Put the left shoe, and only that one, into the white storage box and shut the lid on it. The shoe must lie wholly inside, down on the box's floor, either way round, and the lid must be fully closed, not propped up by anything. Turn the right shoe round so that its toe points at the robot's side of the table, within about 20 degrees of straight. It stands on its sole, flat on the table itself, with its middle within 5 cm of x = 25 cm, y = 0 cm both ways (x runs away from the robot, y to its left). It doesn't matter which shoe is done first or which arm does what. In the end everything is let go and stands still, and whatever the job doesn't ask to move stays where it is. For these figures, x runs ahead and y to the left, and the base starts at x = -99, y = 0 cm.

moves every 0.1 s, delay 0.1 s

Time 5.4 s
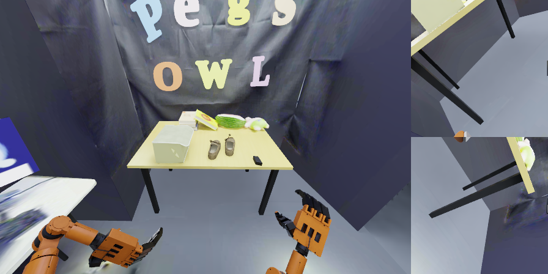C530 R606680364485578561401492486114e604644249 L399693349467525591594502533121e387642255 E500530

R499482500e500482500 L501481501e500482501
R499482500e500482500 L501481500e501482500
R500481500e500482500 L501481500e501482500
R500485500e500486499 L501485500e500486500
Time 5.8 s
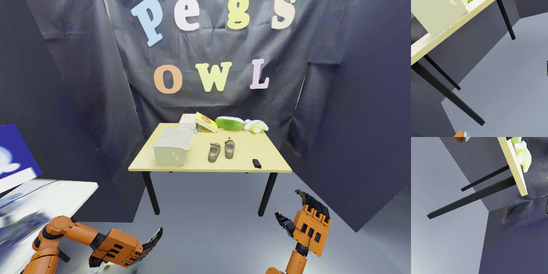C530 R606680364485578561401492485114e604645249 L399693349467525591594502533121e387643255 E500530

R500493499e500493500 L501492501e500493501
R499498499e499496501 L501498501e501496500
Re498496502 Le501497500
Re498496502 L501498500e501497500
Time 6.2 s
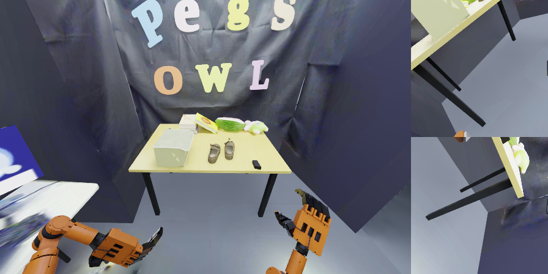C530 R606679365485577561401492485114e607644246 L399693348468525591594502533121e388642255 E500530

Re498496502 L501498500e501497500
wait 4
R499494499495498500500 L510494497498500499490
R499490498489495499500 L520489493495499499490
R498484495481492499500 L535479489492499499496
R497478495475490499500 L547473485489499498494
R498479493474488499500 L550471485489499497496
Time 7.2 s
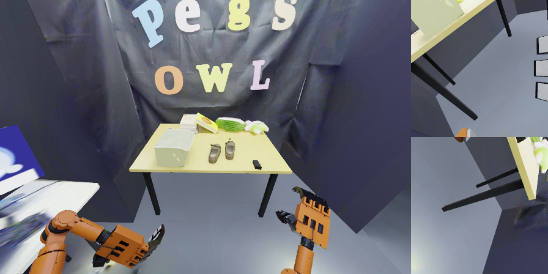C530 R604673363482591536403489478114e619641236 L412685343466537586594505535106e396642258 E500530

R494474496475487500500 L551471484489499497494
R494475495474488500500 L551471483489499497496
R493476494475488501500 L551471484489499497494
R494476495477487502500 L550471484489499497495e525491513
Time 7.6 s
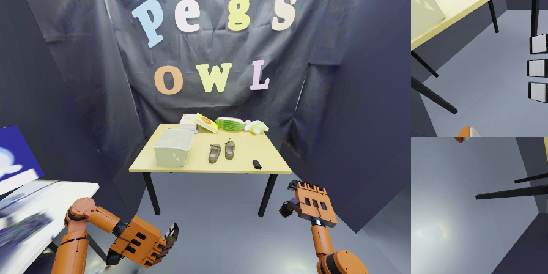C530 R603664360483598495407482468114e633635233 L434673336466553577593507536094e410639264 E500530

R492475494478486501500 L550470485489499497494e521490513
R493476491480484500500 L551470485489500497496
R492478491484483501500 L551470484489500497494
R495481489488481500500 L551470484489499497495e525486510
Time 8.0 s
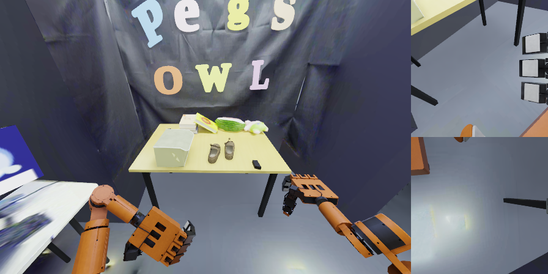C530 R601655356489592463416471454114e648626245 L455661329467568566593510536081e423634269 E500530

R496483487491480500500 L551471484489498498494e519487510
R496485485495479500495e530470498 L551471485489499497496
R496486485498478501495e530468490 L551470484489499497494
R495488483501476503500 L550471485488498497495
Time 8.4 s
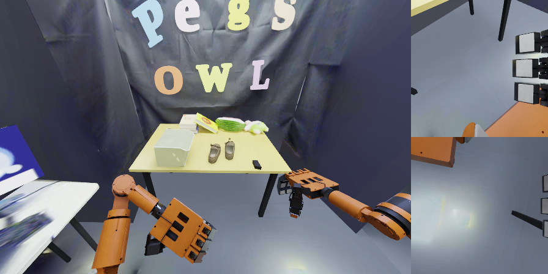C530 R599649350504589454434468432110e663612248 L477649321468580551592514537069e434628273 E500530

R496489481503474503500 L551470484489499497494e517485508
R495489480505474505495 L550471484489499497496e502491512
R495490479506474506495 L551470484489499497494
R495488479507473507500 L550471485489498497496
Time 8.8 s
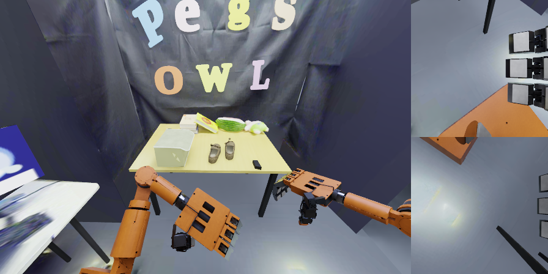C530 R598646342519592465465473410104e673599240 L498637314469589535592518536057e440622277 E500530

R495487477508469509500e495507482 L551471484489499497494e496489519
R495484476510465510494e489517488 L550471485489499497496e494487522
R492482473511462512494e486523496 L550471484489499497494
R491481478510468511500e487521503 L537478489492498498500
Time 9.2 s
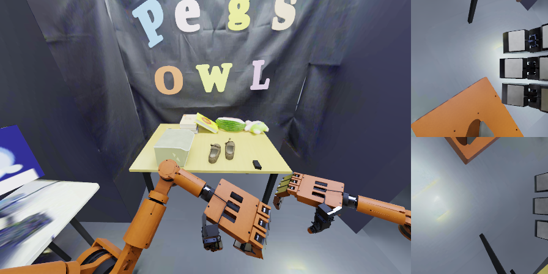C530 R598643334525595482504480402098e672600237 L520625307472594518591520535044e440617284 E500530

R492487484505480508500 L526484492494499498500e496490514
R497496494502492502500 L513492496497500499500e495494510
L503497499
hold
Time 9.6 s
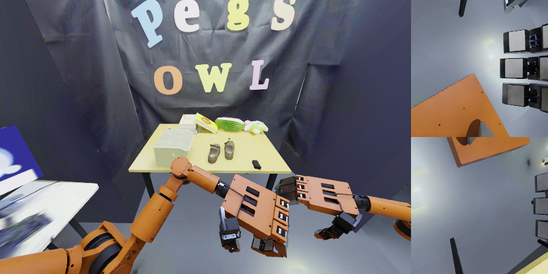C530 R596640330521597491522486404098e669605239 L527620305474596513592520535044e439614288 E500530

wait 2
B505500502
B510500504
B515501506
B518501506
B519501507
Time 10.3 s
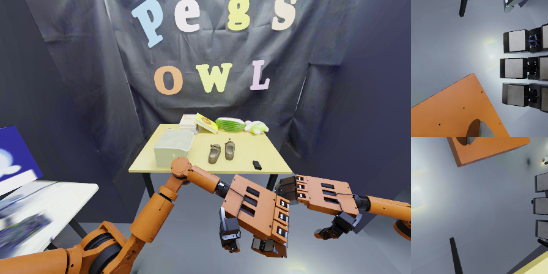C530 R596640330521597491522486404098e669605239 L527620305474596513592520535044e439614288 E500530

B519501508
B519501508
B519501508
B519502508
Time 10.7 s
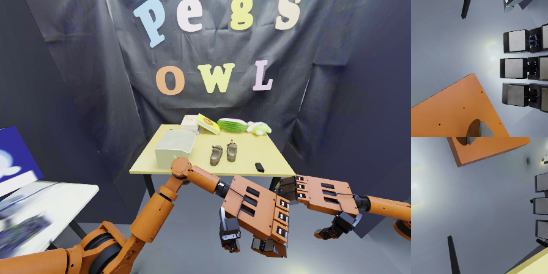C530 R596640330521597491522486404098e669605239 L527620305474596513592520535044e439614288 E500530

B520502508
B520502508
B520502508
B520502508
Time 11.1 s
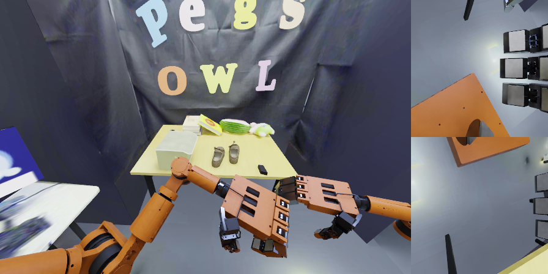C530 R596640330521597491522486404098e669605239 L527620305474596513592520535044e439614288 E500530

B519501508
B519501508
B519501508
B519502508
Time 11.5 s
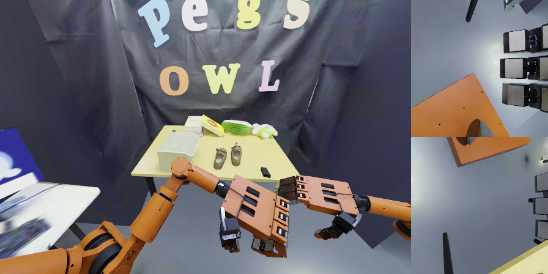C530 R596640330521597491522486404098e669605239 L527620305474596513592520535044e439614288 E500530

B520502507
B520502508
B520502508
B520502508
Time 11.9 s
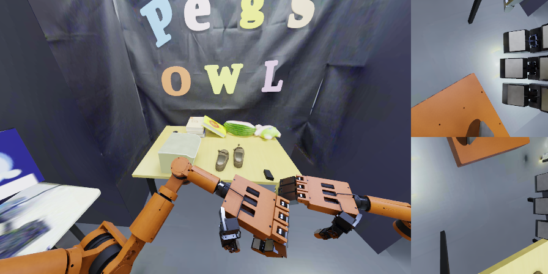C530 R596640330521597491522486404098e669605239 L527620305474596513592520535044e439614288 E500530

B519501508
B519501508
B519501508
B519502508
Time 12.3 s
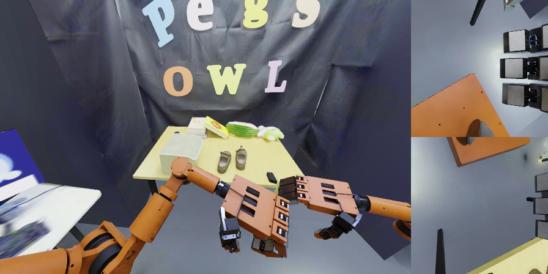C530 R596640330521597491522486404098e669605239 L527620305474596512592520535044e439614288 E500530

B520502507
B520502507
B520502508
B520501508
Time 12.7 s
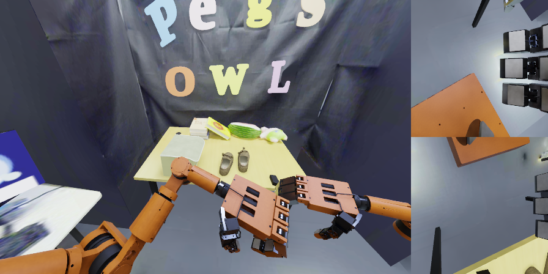C530 R596640330521597491522486404098e669605239 L527620305474596512592520535044e439614288 E500530

B519501508
B519501508
B519502508
B519502508
